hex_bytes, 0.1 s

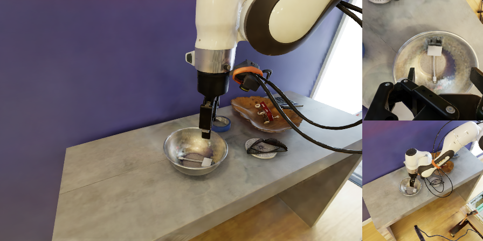R 73 283 405, 1 100 0, -31 0 -95, 88. Camera 425, -1 53 85, 100 2 0

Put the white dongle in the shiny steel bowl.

800800800800800800001
